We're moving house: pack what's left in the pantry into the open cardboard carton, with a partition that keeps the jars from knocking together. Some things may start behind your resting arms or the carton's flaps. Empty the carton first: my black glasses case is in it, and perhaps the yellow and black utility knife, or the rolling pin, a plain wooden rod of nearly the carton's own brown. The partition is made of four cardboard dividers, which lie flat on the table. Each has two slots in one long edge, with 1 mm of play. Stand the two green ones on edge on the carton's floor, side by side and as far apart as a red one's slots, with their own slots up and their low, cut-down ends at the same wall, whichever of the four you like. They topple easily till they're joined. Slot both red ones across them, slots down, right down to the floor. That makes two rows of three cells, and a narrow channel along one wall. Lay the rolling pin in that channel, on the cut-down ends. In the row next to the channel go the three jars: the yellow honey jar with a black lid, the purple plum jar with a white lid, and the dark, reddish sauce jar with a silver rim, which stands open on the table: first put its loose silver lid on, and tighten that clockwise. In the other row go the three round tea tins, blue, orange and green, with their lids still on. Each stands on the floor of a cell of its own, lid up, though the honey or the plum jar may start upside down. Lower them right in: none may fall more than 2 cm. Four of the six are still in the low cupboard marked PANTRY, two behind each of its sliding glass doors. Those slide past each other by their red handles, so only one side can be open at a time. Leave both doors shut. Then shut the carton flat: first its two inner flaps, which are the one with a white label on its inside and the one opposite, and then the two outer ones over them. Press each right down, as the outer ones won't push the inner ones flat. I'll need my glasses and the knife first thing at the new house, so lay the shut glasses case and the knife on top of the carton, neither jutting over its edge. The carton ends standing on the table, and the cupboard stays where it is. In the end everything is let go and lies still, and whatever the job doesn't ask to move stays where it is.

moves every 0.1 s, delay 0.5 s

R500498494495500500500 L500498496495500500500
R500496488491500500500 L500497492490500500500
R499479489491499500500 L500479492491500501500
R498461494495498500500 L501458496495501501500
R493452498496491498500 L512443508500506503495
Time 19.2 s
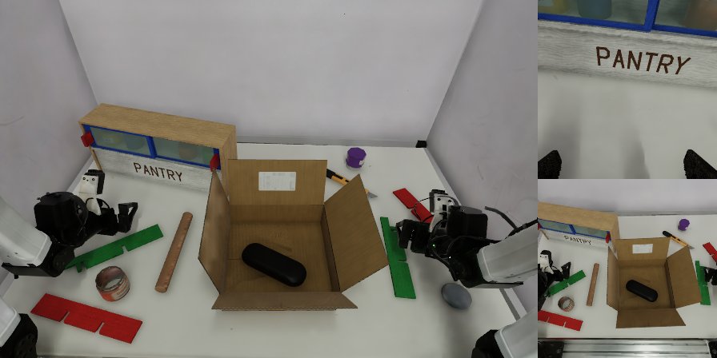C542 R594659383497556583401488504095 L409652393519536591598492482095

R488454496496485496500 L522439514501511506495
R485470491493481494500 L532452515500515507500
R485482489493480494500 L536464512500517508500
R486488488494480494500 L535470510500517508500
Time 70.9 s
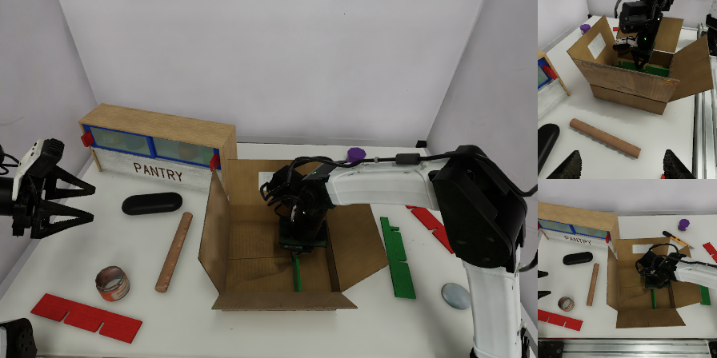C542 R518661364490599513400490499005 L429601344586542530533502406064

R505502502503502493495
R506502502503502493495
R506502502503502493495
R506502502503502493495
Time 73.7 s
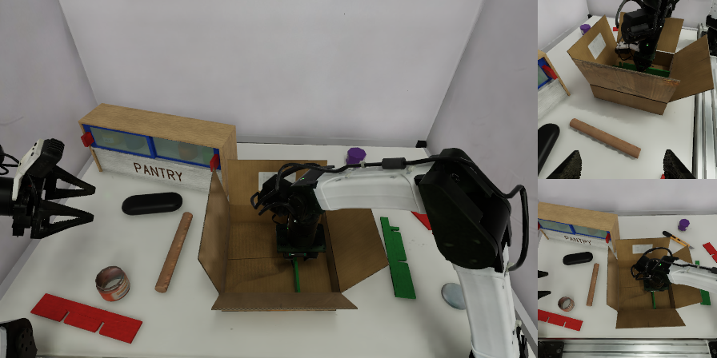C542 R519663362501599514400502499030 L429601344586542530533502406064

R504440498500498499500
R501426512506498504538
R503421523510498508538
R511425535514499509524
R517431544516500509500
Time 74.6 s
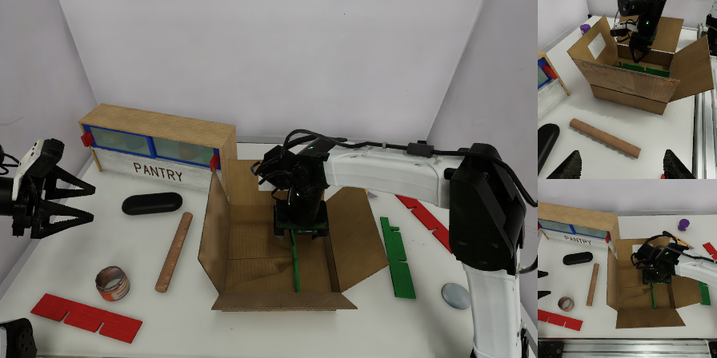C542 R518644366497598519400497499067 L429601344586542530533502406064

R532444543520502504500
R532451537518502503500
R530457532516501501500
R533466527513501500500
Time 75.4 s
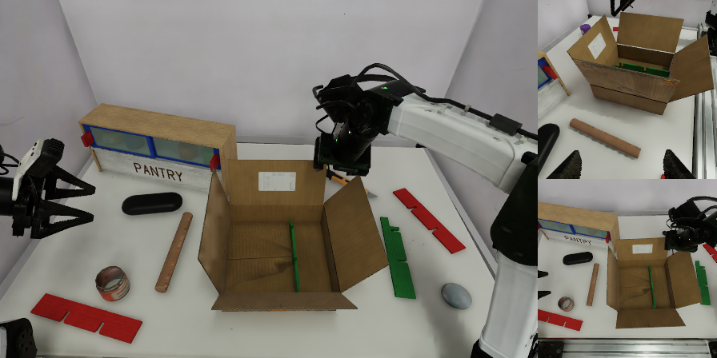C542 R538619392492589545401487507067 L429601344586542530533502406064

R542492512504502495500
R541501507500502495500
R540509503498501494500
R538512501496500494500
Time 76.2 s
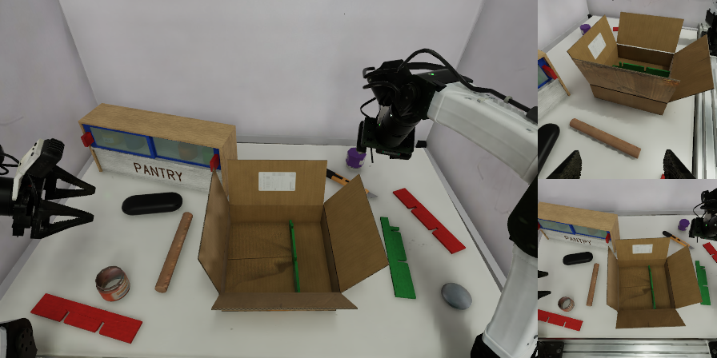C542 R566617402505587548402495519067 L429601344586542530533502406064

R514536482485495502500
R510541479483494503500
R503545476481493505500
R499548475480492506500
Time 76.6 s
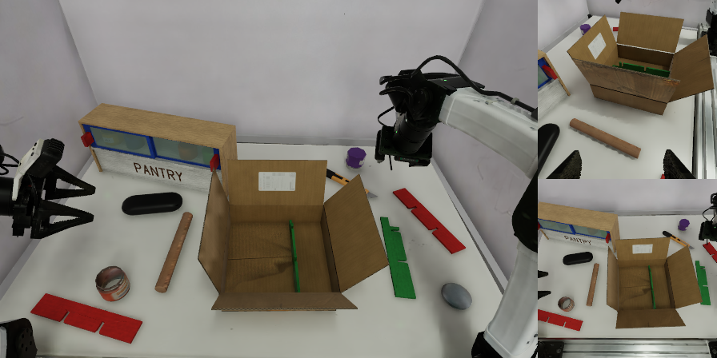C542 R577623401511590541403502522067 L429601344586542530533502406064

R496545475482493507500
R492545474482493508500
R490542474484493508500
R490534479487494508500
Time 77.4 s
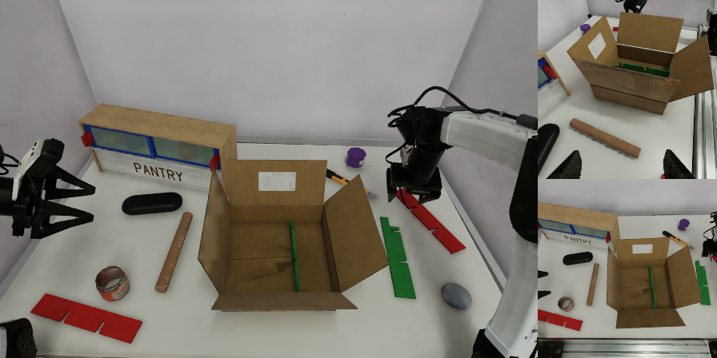C542 R584646389506599512401504516067 L429601344586542530533502406064

R494519496496497504500
R495516497497498504500
R496516496497498503500
R497517495497498503500
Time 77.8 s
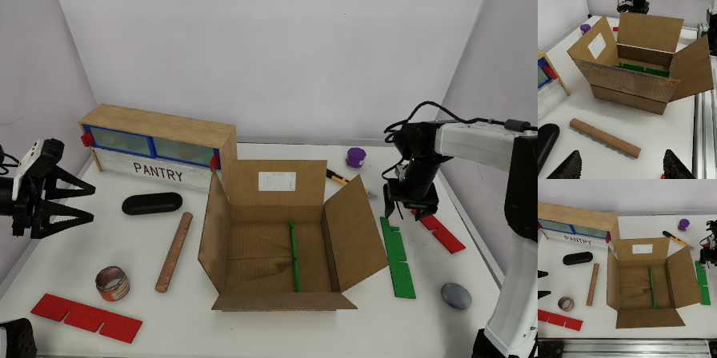C542 R583653384503600504401502514067 L429601344586542530533502406064

R497516495497498502500
R497516496497498502500
R497514496497498502500
R497512496498498503500
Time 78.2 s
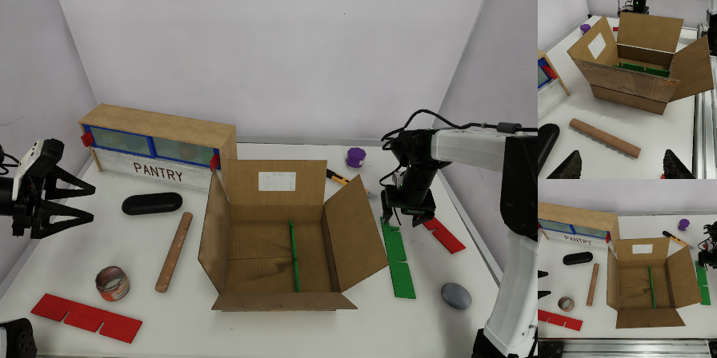C542 R583657384502600502401502513067 L429601344586542530533502406064

R496509497498498503500
R496507497498498503500
R496505498498498503500
R496505498498498502500
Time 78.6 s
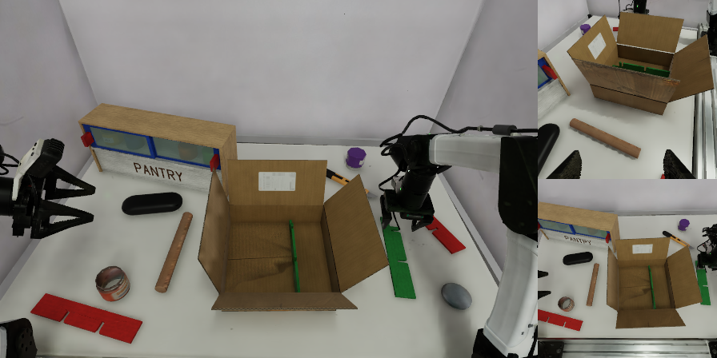C542 R583660383502600501401502513067 L429601344586542530533502406064

R497505498498498502500
R498503498
R499502499
R499500499
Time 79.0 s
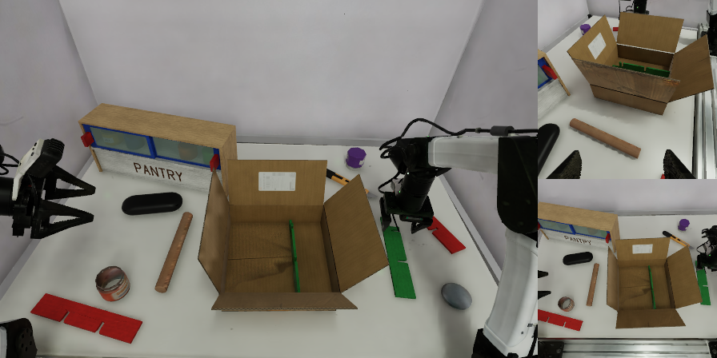C542 R583661382502600500401502513067 L429601344586542530533502406064

hold
hold
hold
R500505502501500500500
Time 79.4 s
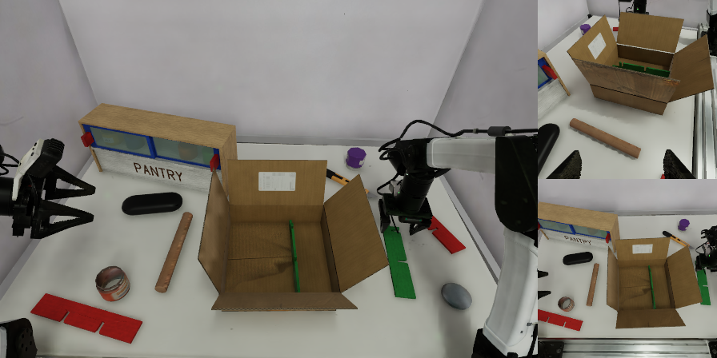C542 R582662382500600499401500511067 L429601344586542530533502406064

R499509504
R499509504502500500500
R499510502
R500509500501500500500
R500508500500500500500
R499507501
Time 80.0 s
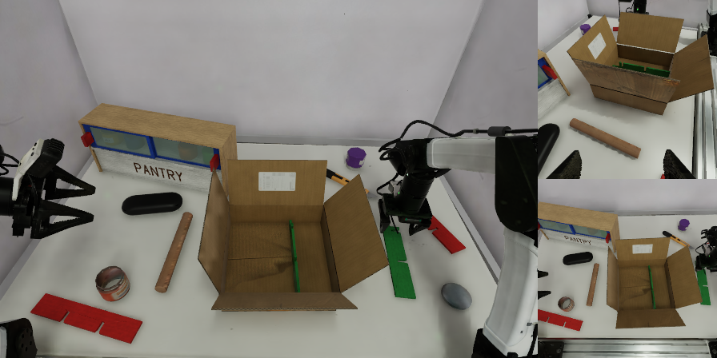C542 R582663382500600499401500511067 L429601344586542530533502406064

R499508501
R499508501
R499506501
R499504502
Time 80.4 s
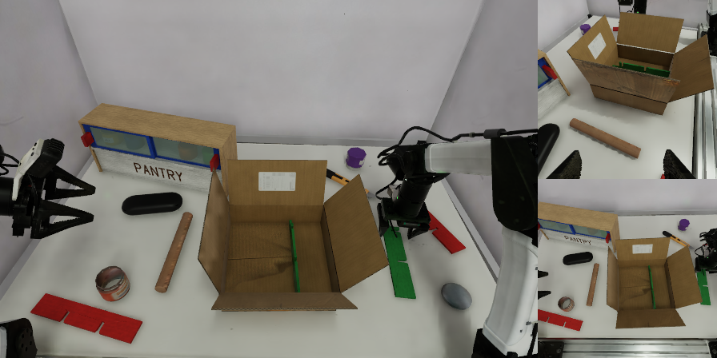C542 R582666382500600499401500511067 L429601344586542530533502406064

R499502501
hold
hold
hold
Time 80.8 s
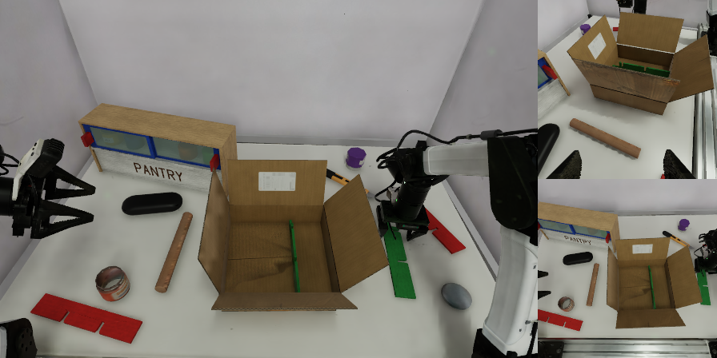C542 R582668382500600499401500511067 L429601344586542530533502406064

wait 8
R500501501500501500465
R500501501500501500465
R500501500500501500478
R500501499500500500490
R501501499500500500490
R501501499499500499490
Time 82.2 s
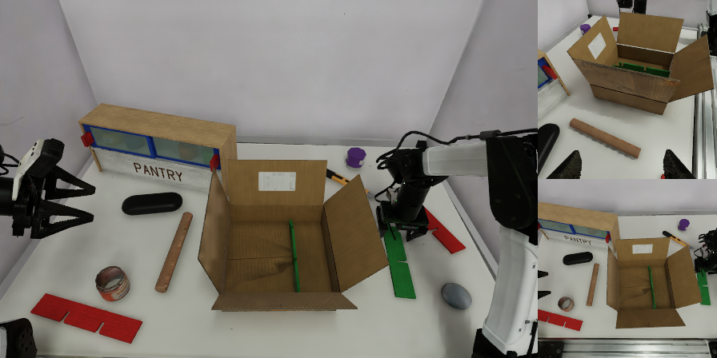C542 R582669382500600499401500511056 L429601344586542530533502406064

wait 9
L498505507504501507486
L497511514509503514486
L498515521512506519490
L499515527516508523500
L499512532519508524500
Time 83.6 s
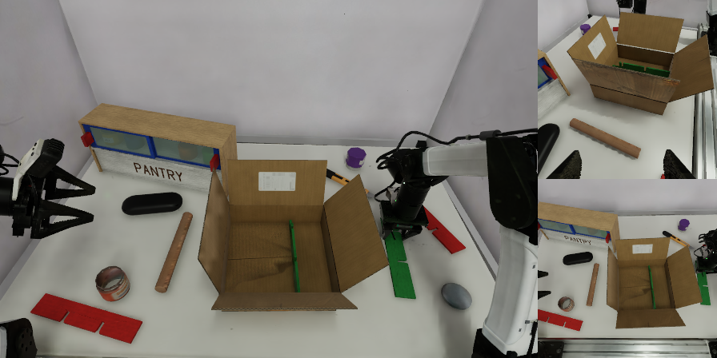C542 R582669382500600500401500511043 L429601344586542530533502406064

L500508536523508524500
R502487493497501500490 L501503537524508523500
R502474487494501499490 L502501537524508521500
R503469485493501499490 L501498533521506517500
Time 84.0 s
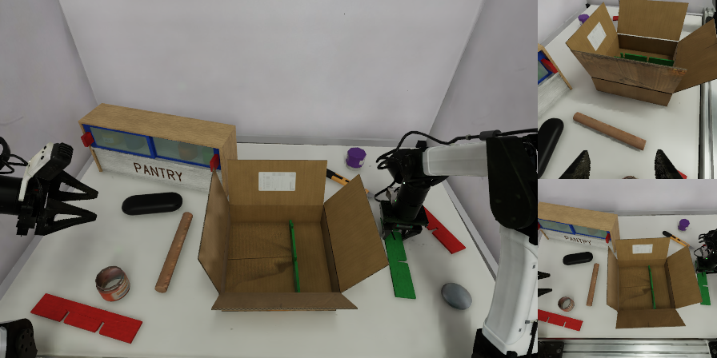C542 R582669382500600500401500511043 L429606346581551528528508404050

R503455487494501499490 L502495533520505516500
R504443492 L503494532520505515500
R504435496 L505492533520505515500
R506429495502502500490 L507491534521505514500
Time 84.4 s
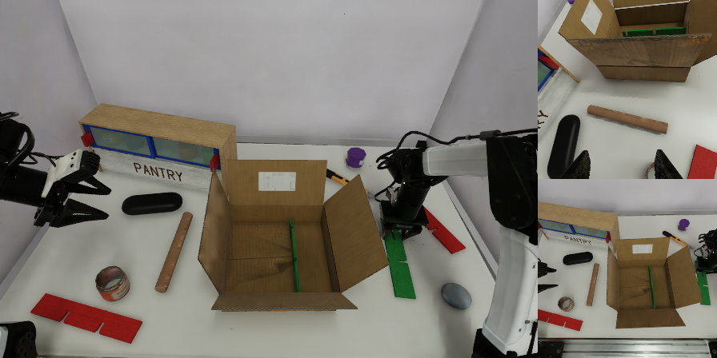C542 R582669382500600499401500511043 L430610352574561529518523404050

R508429492502503500490 L508489535522504514500
R510433488502504500490 L509488535522504513500
R509434485502505500490 L511486536523504513500
R509434483502505501490 L512484538523504513500
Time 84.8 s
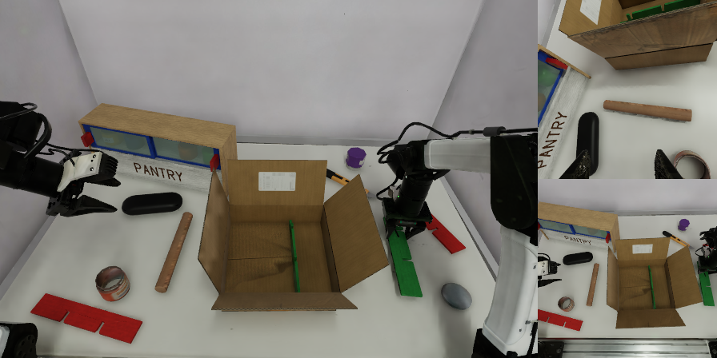C542 R583662380501600493401501511043 L431612359566568532508537407050

R508436483502506501490 L513482538523504512500
R507435482503509502490 L515480538524503512500
R506435480503511503490 L516479538525503512500
R505437478504512503490 L517477536525502511500
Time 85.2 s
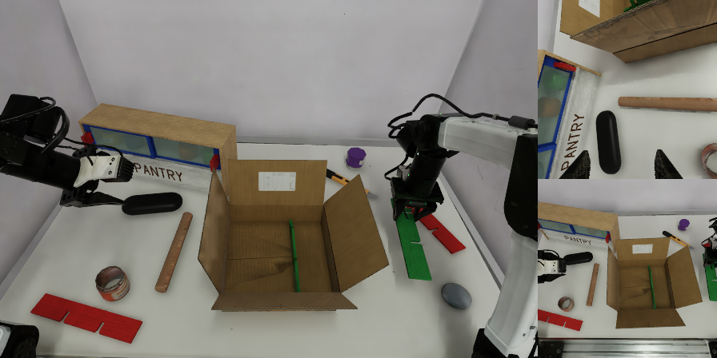C542 R584647381500600497401500513043 L433614365560571537498548412050

R502436480506517505490 L521474539527502511500
R499435481507521506490 L525471541529502511500
R498446483506519506490 L522471537526501509500
R495452488507520507490 L526467537527500509500
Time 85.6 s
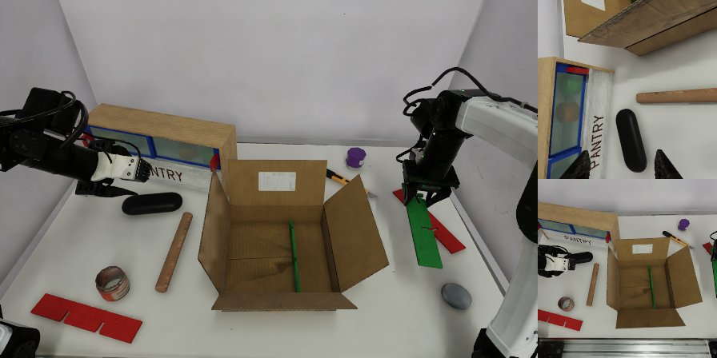C542 R586633380499600500401499517043 L437614371554572544487558420050

R493458490507522508490 L529463538529499509500
R494465492506519507490 L525464533526499506500
R492466497507519508490 L530463531527499505500
R491467499507520508490 L531460530529498505500
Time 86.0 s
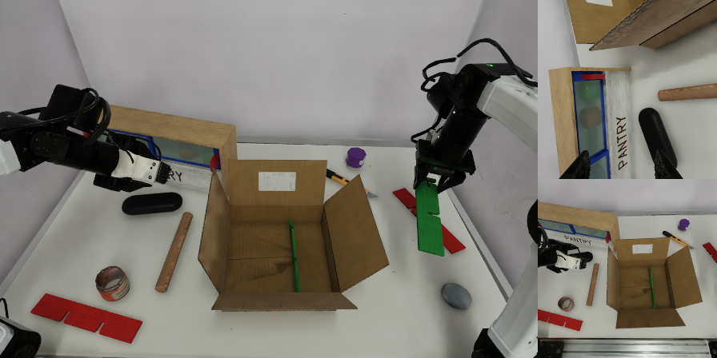C542 R585617378495600508405493531043 L445613379548570553474569432050

R491469499507518507490 L529461528527497504500
R489471502507519508490 L536458524528498504500
R487475504507519508490 L537455523529496503500
R487475505507517508490 L534455521528495502500
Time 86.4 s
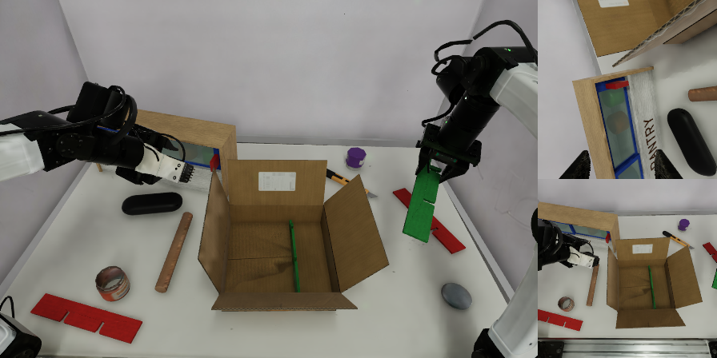C542 R584612378491599513412486546043 L452610384544565562466576444050

R486476509508517508490 L539455516527495501500
R485477512508517508490 L539456512527494500500
R484480513507517508490 L540455509527493500500
R483482515507518509490 L543457503527493499500
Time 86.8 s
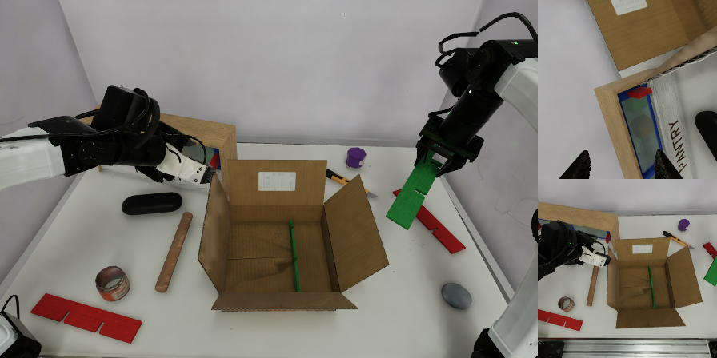C542 R583609380489598517421481559043 L460608388541558571460581457050

R482484516506518510490 L541459498525492498500
R482485516506518510490 L541460495525492497500
R480485516506517511490 L539461490523491496500
R478484516505517511490 L538463486522491494500
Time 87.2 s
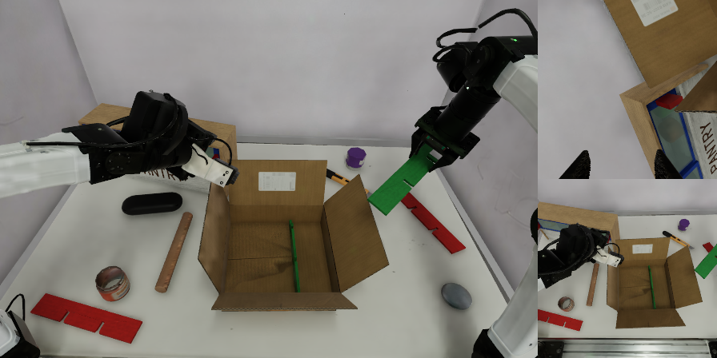C542 R579606383487596523434474570043 L474604389537546580454584473050

R477484516505517512490 L536464483521491494500
R482484512505513509490 L523465489517491493500
R480484510504513510490 L521468486516491492500
R478484509503513511490 L521469482515491492500
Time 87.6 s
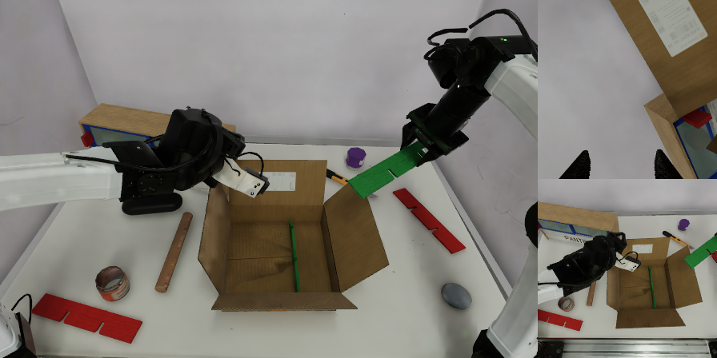C542 R576606387484595527446469578043 L486603386535536586449585485050

R473484509503513513490 L527472476515491492500
R464485506501513516490 L531477468514493492500
R458483502499512518490 L529480466513493492500
R459483500499510518490 L520479473511492492500
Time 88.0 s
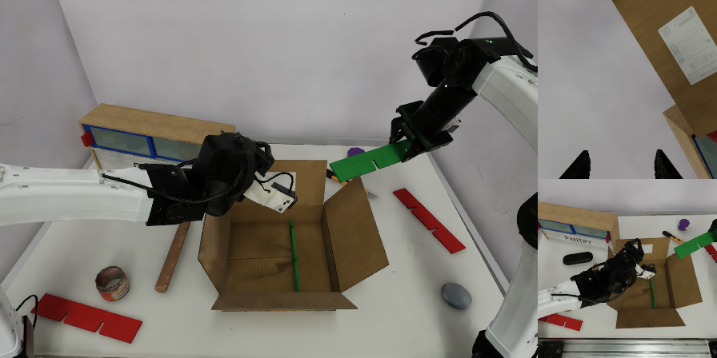C542 R570606391481593531461464585043 L498602379533525591447585496050

R457483493496508518490 L518479477510492491500
R455484488494506518490 L518480479509493491500
R456484484493505516490 L517483479508494491500
R455486479491502515490 L516486491506495492500
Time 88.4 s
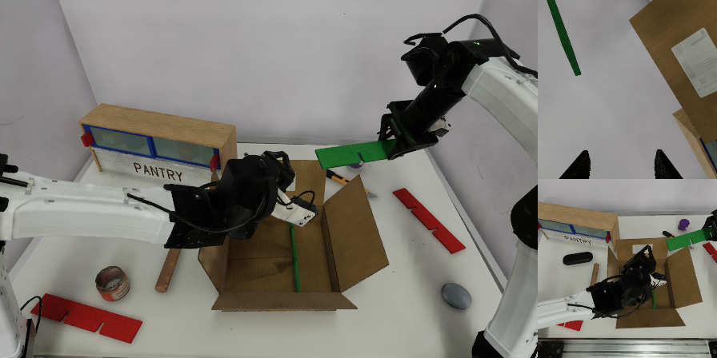C542 R562607393475591532475462589043 L508602370532517593446584503050

R459486477491501514490 L513486502504496492500
R466487478491501512490 L509483511504496492500
R472488477491501510490 L504481510503496492500
R477490478491500508490 L501481508503496492500
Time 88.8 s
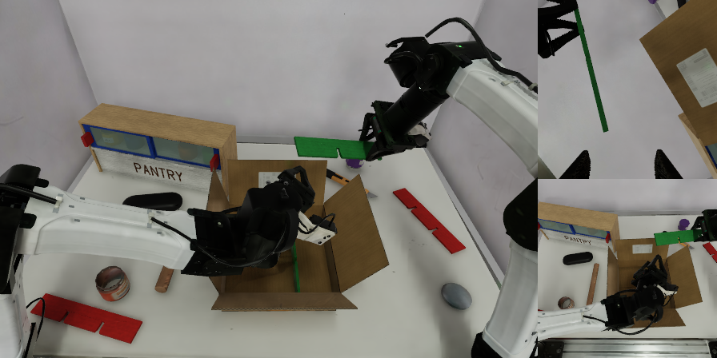C542 R550607391464589527485466593043 L515603363530511595447584507050

R481491479492500507490 L500481505503497492500
R484492480492500505490 L500482503503497493500
R488491483494500504490 L500483503503497493500
R490493483494500503490 L500484503502497493500
